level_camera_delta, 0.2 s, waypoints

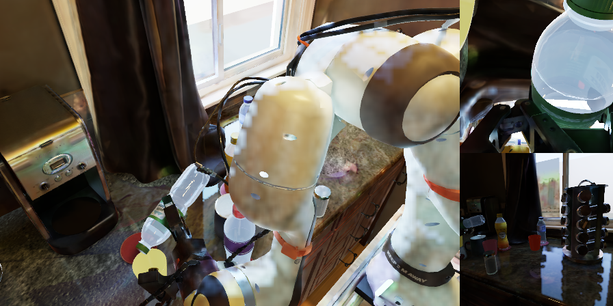R -137 581 470, -42 -9 90, -12 -98 -16, 58. Camera 749, 0 66 75, 100 0 0

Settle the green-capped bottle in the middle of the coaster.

R500500500500500500460
